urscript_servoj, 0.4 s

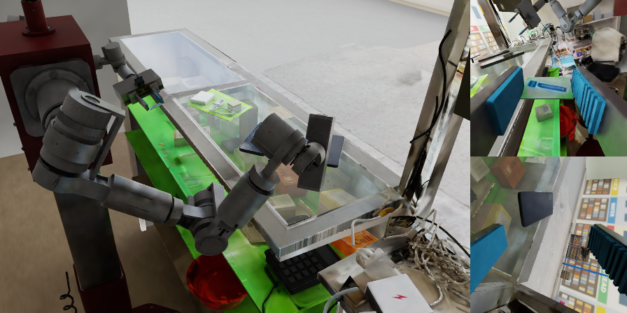R joints 147 -78 106 91 51 -104 59, 511 -364 354, 64 64 -43, 31 29 90, 73. L joints -74 -47 92 -123 -121 62 91, 281 199 278, 10 -99 -8, -97 -8 -22, 43. Camera -28 -1008 841, 38 76 -53, 90 -44 0
servoj([2.5695, -1.3576, 1.8474, 1.5960, 0.8939, -1.8141, 1.0362]) # right
rq_move(3) # right
servoj([-1.2995, -0.8285, 1.5983, -2.1438, -2.1089, 1.0845, 1.5831]) # left
rq_move(108) # left

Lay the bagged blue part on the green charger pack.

servoj([2.5697, -1.3548, 1.8479, 1.5964, 0.8914, -1.8136, 1.0371]) # right
rq_move(1) # right
servoj([-1.7758, -0.8404, 1.8387, -1.9470, -2.0032, 1.0812, 1.2988]) # left
rq_move(130) # left
